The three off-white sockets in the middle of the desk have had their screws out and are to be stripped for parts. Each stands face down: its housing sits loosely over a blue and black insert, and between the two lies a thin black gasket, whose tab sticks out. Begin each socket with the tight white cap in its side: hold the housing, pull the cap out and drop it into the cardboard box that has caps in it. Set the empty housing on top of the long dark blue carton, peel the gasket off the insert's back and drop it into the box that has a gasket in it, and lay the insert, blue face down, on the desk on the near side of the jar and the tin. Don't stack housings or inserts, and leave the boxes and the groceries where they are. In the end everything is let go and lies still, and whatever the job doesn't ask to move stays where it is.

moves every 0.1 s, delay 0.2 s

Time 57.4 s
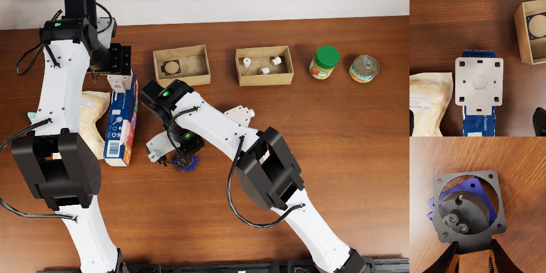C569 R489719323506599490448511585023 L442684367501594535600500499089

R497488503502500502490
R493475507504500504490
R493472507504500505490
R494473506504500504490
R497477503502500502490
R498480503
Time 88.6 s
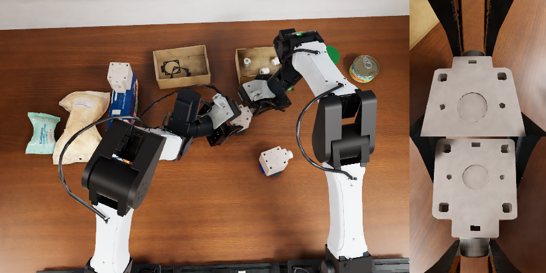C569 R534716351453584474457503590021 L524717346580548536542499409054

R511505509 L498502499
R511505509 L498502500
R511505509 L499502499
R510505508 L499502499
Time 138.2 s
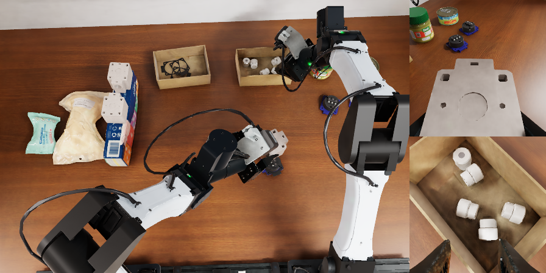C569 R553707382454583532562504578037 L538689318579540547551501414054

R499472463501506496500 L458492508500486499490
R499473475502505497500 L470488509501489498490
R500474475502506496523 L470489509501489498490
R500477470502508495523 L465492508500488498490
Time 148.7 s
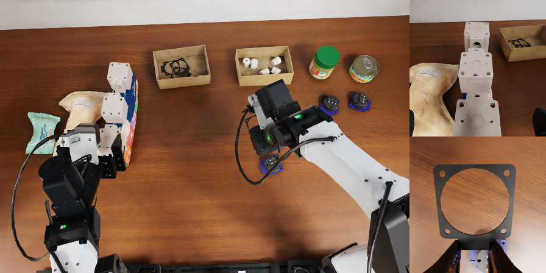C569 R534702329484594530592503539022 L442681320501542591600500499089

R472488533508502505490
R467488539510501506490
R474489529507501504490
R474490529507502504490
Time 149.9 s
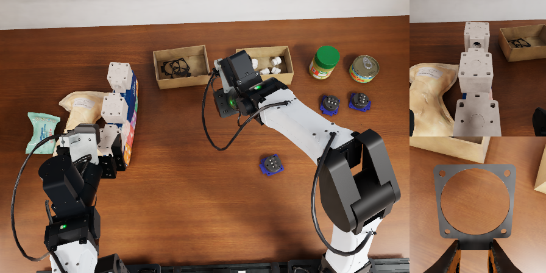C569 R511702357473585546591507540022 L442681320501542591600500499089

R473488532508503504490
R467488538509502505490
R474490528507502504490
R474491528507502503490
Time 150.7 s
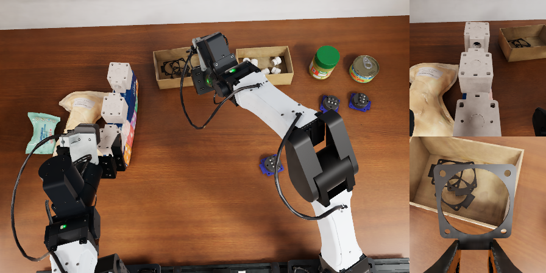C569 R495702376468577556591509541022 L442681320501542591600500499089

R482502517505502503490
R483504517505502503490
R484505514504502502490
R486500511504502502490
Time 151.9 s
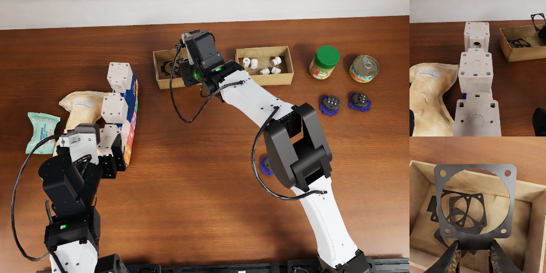C569 R488709385465571561591510541022 L442681320501542591600500499089

R496505498
R496504499
R496503499
R496503498
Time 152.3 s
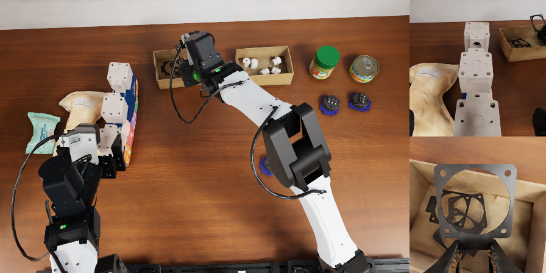C569 R488710385465571561591510541022 L442681320501542591600500499089

R496502499
R497501500
hold
R500498502
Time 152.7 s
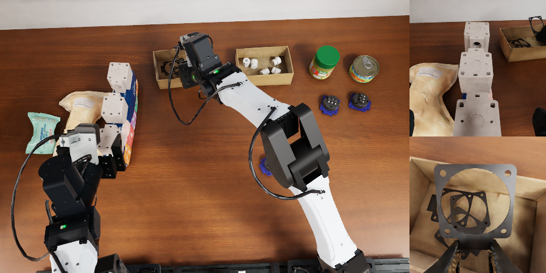C569 R487711384465572561591510540022 L442681320501542591600500499089

R500496502
R499495502
R499496501
R499496502
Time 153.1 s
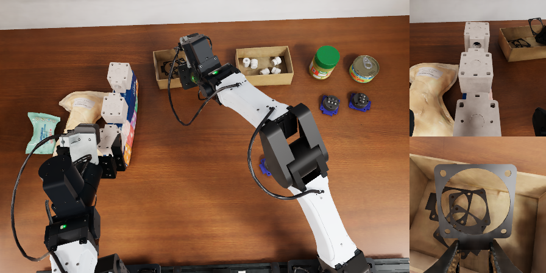C569 R487712384466572561591510540022 L442681320501542591600500499089

R499496501501500500520
R499496501501500500520
R499496501501500500513
R499496501
R499497501
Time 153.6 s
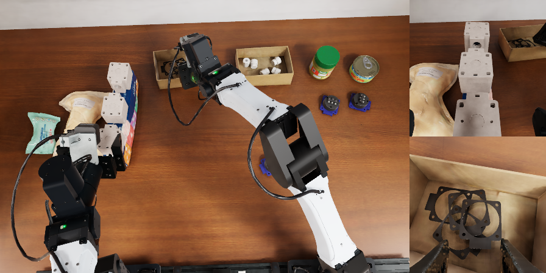C569 R487712385466572561591509539040 L442681320501542591600500499089

hold
R497486505503500502500
R494473509505500503500
R502467499503500502500
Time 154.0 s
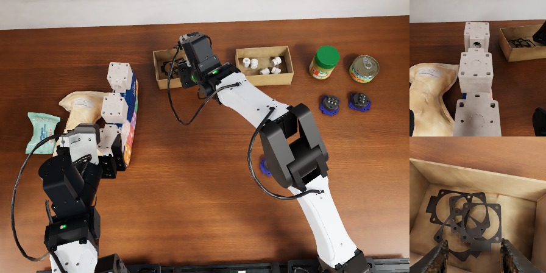C569 R487711385466571562591509539041 L442681320501542591600500499089

R511468486500501500500
R522475472496502498500
R528471466496502498500
R529471466497502498500
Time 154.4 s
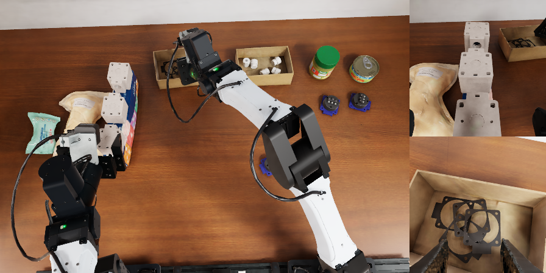C569 R489707383467572561592509539041 L442681320501542591600500499089

R531478466496503498534
R533486464494503497534
R534491463493504497516
R535491463493504497500
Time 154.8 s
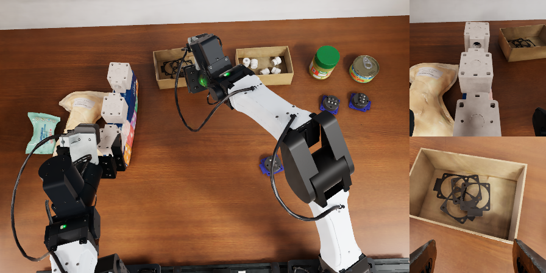C569 R496701372470576558592508538074 L442681320501542591600500499089

R535490463494504497500
R535489464494504497500
R537490464494504497500
R538492464493505497500
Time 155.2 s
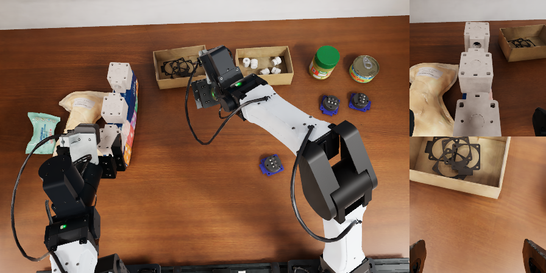C569 R505701360475582552593506536075 L442681320501542591600500499089

R538493464493505497500
R537494464493505497500
R536494463493505497500
R536495463493505497500
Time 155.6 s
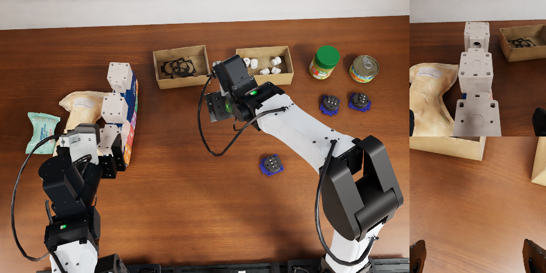C569 R515700349480587545595505532075 L442681320501542591600500499089

R536495463493504497500
R537497462493504497500
R536497462493504498500
R535498461493504498500
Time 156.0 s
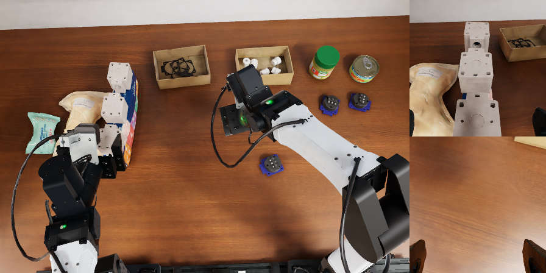C569 R525699338486591539596503529075 L442681320501542591600500499089

R534498460493504498500
R533499460492504498500
R533505461492504499500
R532510462493503499500
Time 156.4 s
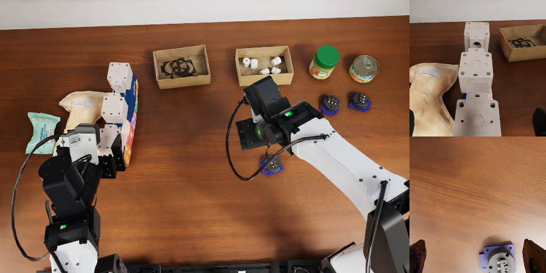C569 R535698326491594532597501526075 L442681320501542591600500499089

R529513462492503499500
R521518469493501499500
R514521478494501500500
R511522483495500501500
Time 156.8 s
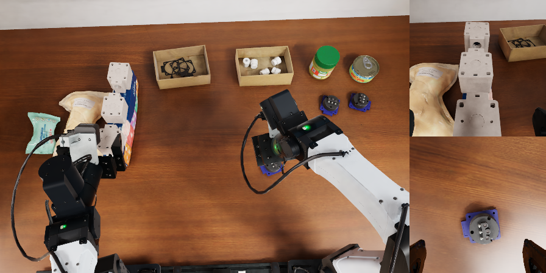C569 R544700317495596527598499522075 L442681320501542591600500499089

R509520486496500501500
R507516487496500501500
R505515488496499501500
R504514490497499501500
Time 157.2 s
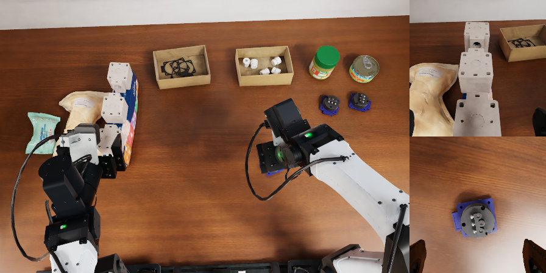C569 R546705315496597525598499520075 L442681320501542591600500499089

R504516490496499501500
R505517489496499500500
R505518489495499500500
R505518489495499500500
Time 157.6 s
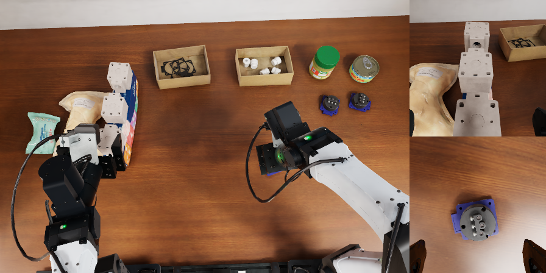C569 R545707316495596526598500520075 L442681320501542591600500499089

R505515489496499500500
R505512489496499500500
R505510489496499500500
R505509490496499500500
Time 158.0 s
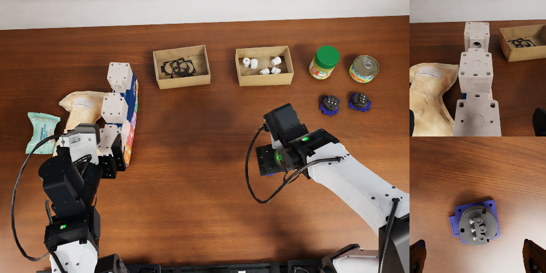C569 R545710315495597525598500520075 L442681320501542591600500499089

R505509490496499500500
R505509490496499500500
R503507491497499501500
R502504494
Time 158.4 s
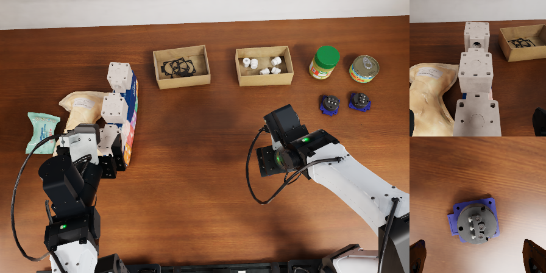C569 R546711314496597524598499520075 L442681320501542591600500499089

R500501497
hold
R499498501
R500498501
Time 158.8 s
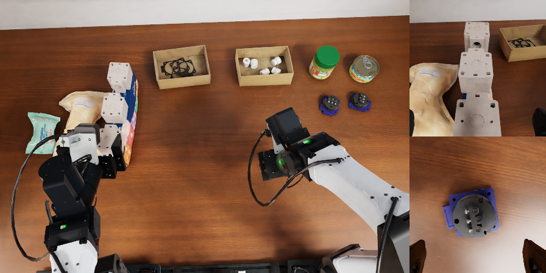C569 R547712313495598521598500521075 L442681320501542591600500499089

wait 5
R500505502
R499512504
R499517503
R500521501497500498500
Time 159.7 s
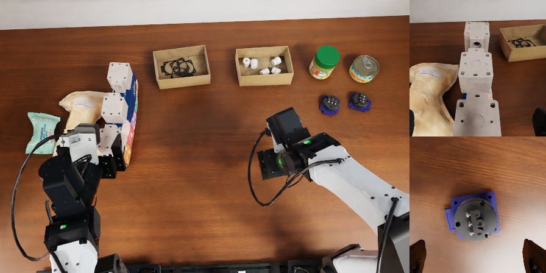C569 R546712314493597525598501521075 L442681320501542591600500500089

R502521498496500498500
R502518498496500498500
R501516499497500498500
R501516499497500499500
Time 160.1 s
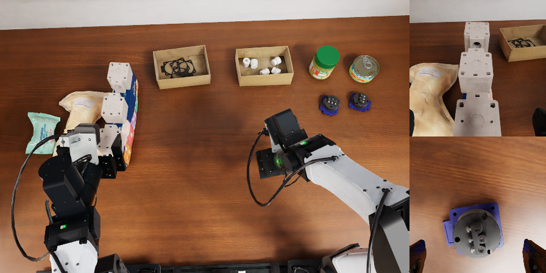C569 R546717315494597524598501521075 L442681320501542591600500500089

R501514498497500499500
R501514498496500498500
R501514499497500498500
R501512499497500499500
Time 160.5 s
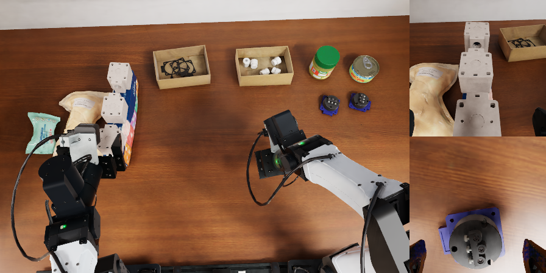C569 R546719316494597524598501521075 L442681320501542591600500500089

R501509498
R501508496497500499500
R501508496497499498500
R501508496497499498500
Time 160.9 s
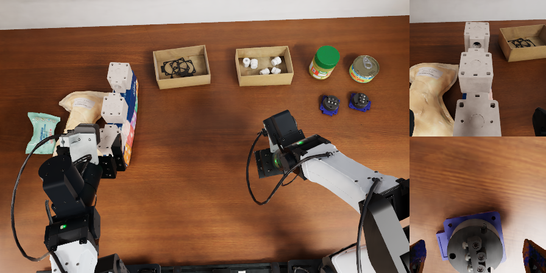C569 R546720316494597524598501521075 L442681320501542591600500500089

R501508497497500499500
R500506497
R500503498
hold
hold
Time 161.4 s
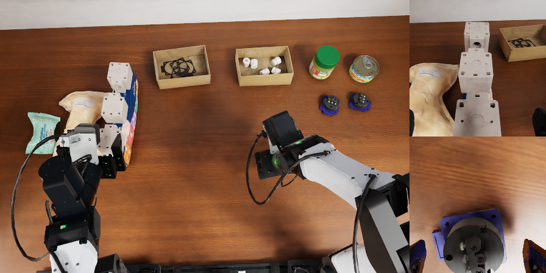C569 R546722316495597522598501521075 L442681320501542591600500500089

R500501500500500500460
R500501500500500500460
R500501500500500500477
R500500500500500500489
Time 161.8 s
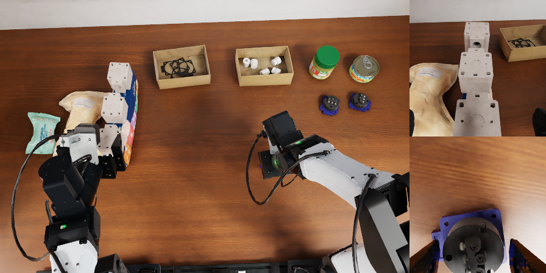C569 R546722316495597522598501521042 L442681320501542591600500500089

R500500500500500500489
R500500500500500500489
R498487505503500501490
R496474511506500502490
R502463513506500502490
R508452519507500503490
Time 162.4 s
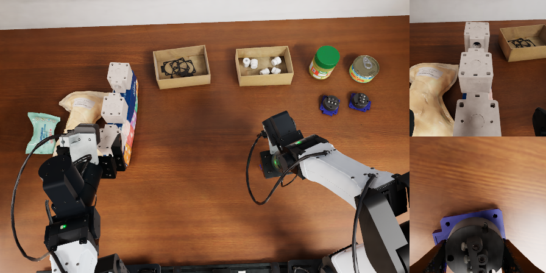C569 R547722315495598521598500521041 L442681320501542591600500500089

R518452526507500503490
R526459528507499502490
R528467525506497502490
R530474524505496501490
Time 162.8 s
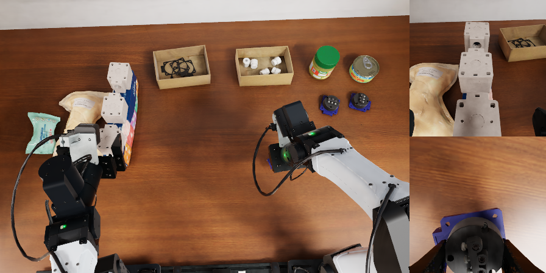C569 R553712319495597522598501518041 L442681320501542591600500500089

R532477525505495501490
R533480525505495501490
R534485524503495501490
R535490522501495500490
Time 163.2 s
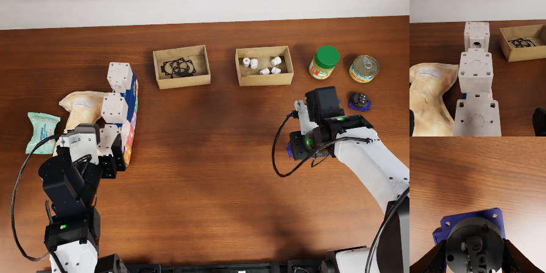C569 R565708325495597524599501517041 L442681320501542591600500500089

R535491522502495500490
R535490523502495500490
R536489523502495500490
R536489523502495500490
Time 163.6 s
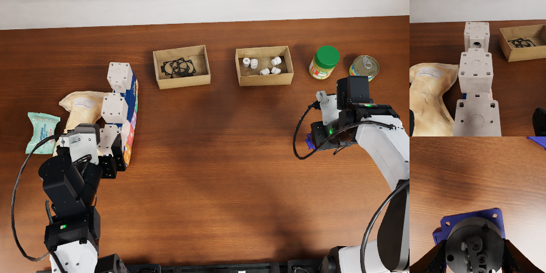C569 R578708330495597522599502517041 L442681320501542591600500500089

R537491523502496500490
R537493523502496500490
R537494523503496500490
R533502520502496500490
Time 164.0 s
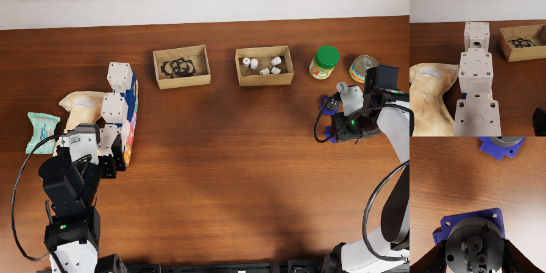C569 R591709336494598521598502517041 L442681320501542591600500500089

R528508518502496500490
R523511516502496500490
R515504514503497500490
R510502513504497499490
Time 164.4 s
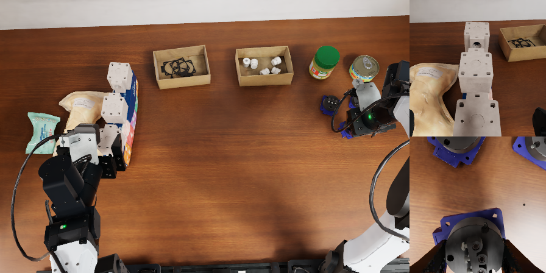C569 R601714339494598519598503519041 L442681320501542591600500500089

R506502513505498499490
R505505511503499500490
R504508506
R504507505
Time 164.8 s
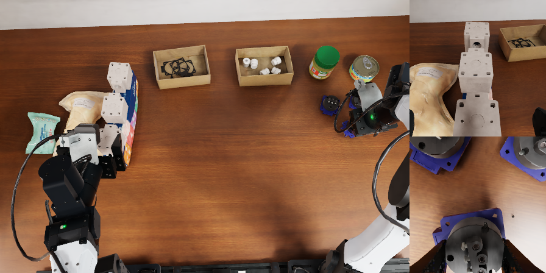C569 R603717342494598521598501520041 L442681320501542591600500500089

R503505505
R502505504
R501506503
R500508500
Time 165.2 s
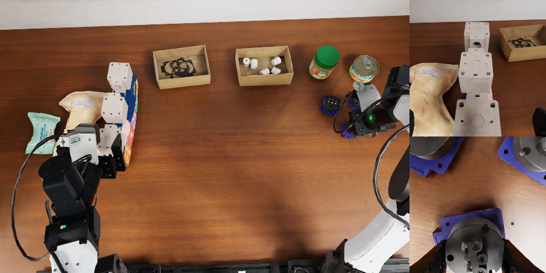C569 R604720343494598521598501520041 L442681320501542591600500500089

R500506499
R500503499
hold
hold
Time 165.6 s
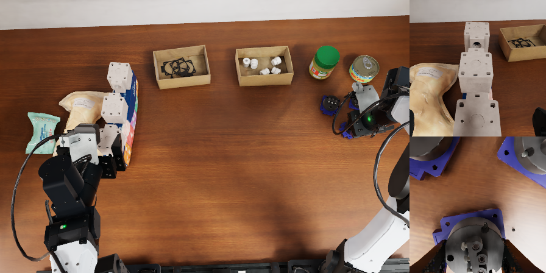C569 R604722343494598521598501520041 L442681320501542591600500500089

hold
R500500500501499501535
R500500500501499501535
R500500500500499500520
hold
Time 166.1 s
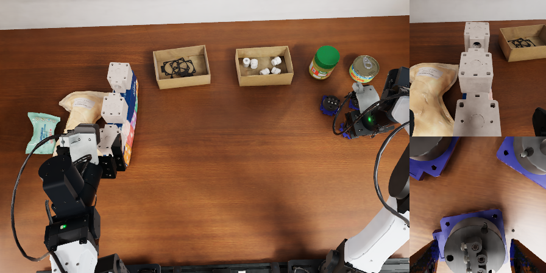C569 R604722343494597522598502521075 L442681320501542591600500500089

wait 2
R501486506503500499500
R503473512507500498500
R502465508507500498522
R501456504507500498522
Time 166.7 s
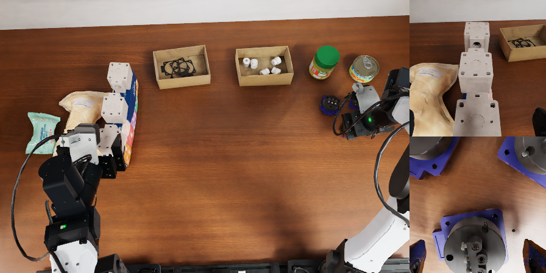C569 R604722343493597521598502521075 L442681320501542591600500500089

R500447500507500497510
R500443498507500497500
R500444497507501497500
R500446498508501497500
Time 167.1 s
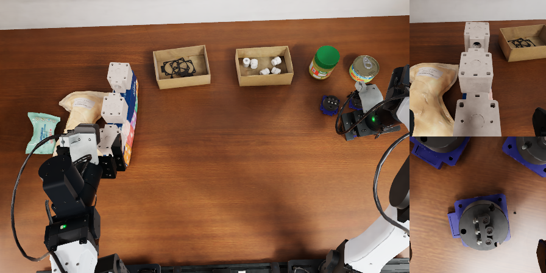C569 R602713339493598521598503521096 L442681320501542591600500500089

R502459502507501497500
R503470505507501497500
R504479507505501498500
R503482505505501498500
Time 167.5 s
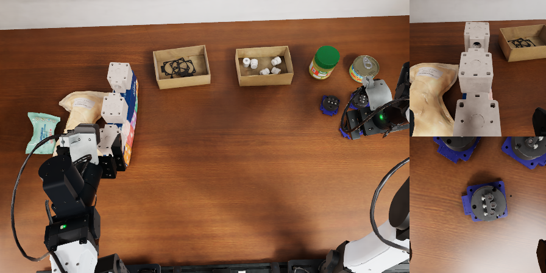C569 R602704337494597523598501522096 L442681320501542591600500500089

R504482506505501498500
R504482506505501498500
R504483506504501498500
R502488504503500499500
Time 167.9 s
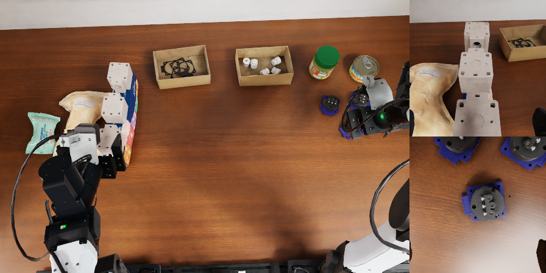C569 R602702338494597525598500521096 L442681320501542591600500500089

R501495501
hold
hold
hold
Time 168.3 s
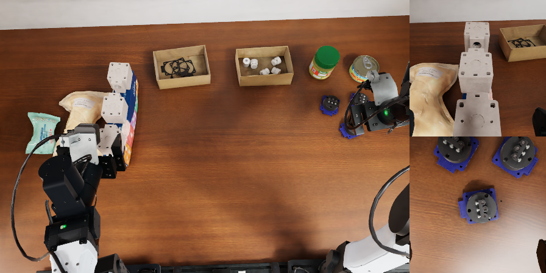C569 R603699339495596528598499521096 L442681320501542591600500500089

hold
hold
hold
hold
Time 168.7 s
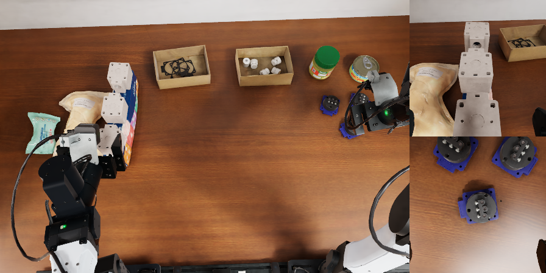C569 R603699339495596528598499521096 L442681320501542591600500500089

hold
hold
hold
hold
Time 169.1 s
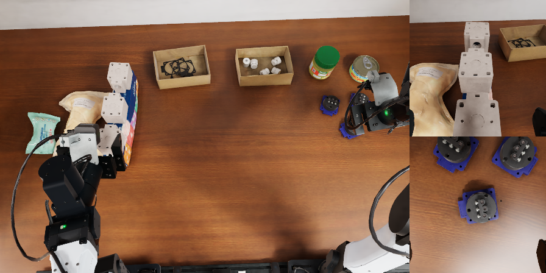C569 R603699339495596528598499521096 L442681320501542591600500500089

hold
hold
hold
